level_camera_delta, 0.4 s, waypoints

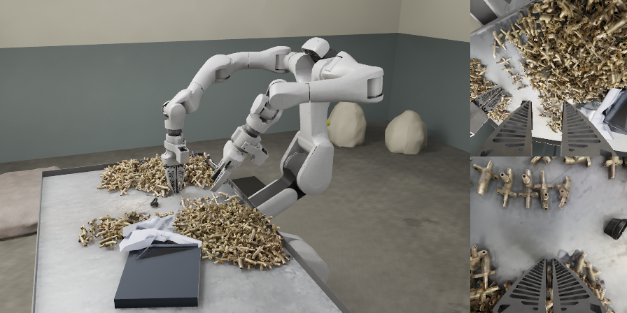R -246 789 1761, -2 100 -2, -85 -3 -52, 8. L -71 636 1483, -52 83 21, 1 25 -97, 56. Camera 804, 0 34 94, 100 0 0

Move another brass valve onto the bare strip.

R507448491500500500492 L500500500500500500501
